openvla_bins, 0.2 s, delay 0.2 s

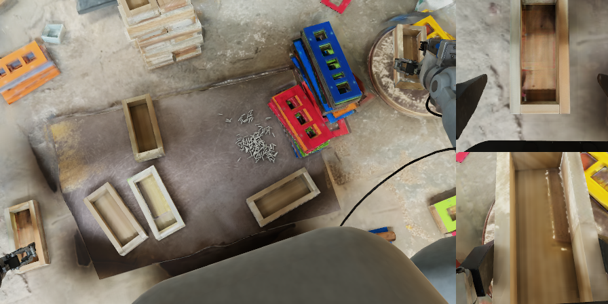R 517 -257 1207, 5 -39 92, 100 9 -2, 81. L -538 245 1073, -14 -15 98, 95 -29 9, 100. Camera 1201, 0 -29 -96

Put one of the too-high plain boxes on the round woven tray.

129 129 132 128 128 128 169 128 128 128 128 128 128 254
